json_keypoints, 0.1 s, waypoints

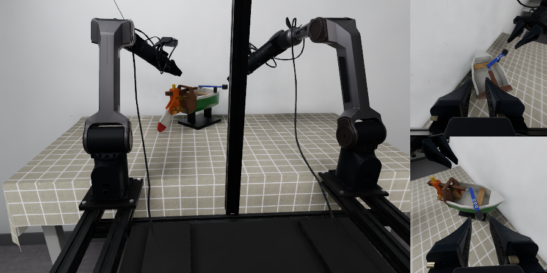R 488 -70 203, 38 67 -63, 87 -50 0, 34. L 518 153 222, 42 -71 -56, -86 -51 1, 25. Camera -560 126 375, 92 -8 -37, -8 -100 0
{"right": {"points": [442.0, -151.4, 278.1, 464.8, -57.0, 202.7, 511.6, -83.8, 202.5]}, "left": {"points": [467.2, 238.2, 289.1, 498.3, 141.2, 221.8, 537.2, 164.5, 221.5]}}

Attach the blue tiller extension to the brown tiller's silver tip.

{"done": true}
